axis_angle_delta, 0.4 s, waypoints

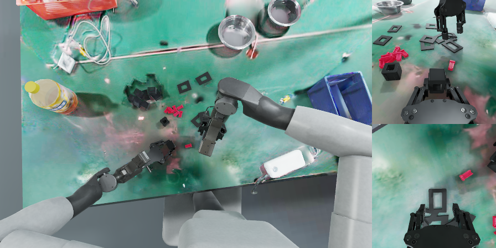R 332 29 49, -32 9 -94, 29 96 0, 55. L 284 183 21, 55 -78 -29, -81 -58 0, 30. Camera 258 118 857, 14 1 -99, 5 -100 0

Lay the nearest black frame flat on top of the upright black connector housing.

right position: -0.8 0.1 -3.3; rotation: 0.85 -0.24 0.47 0.2; gripper: 5.5
left position: 0.0 0.0 0.0; gripper: 2.5
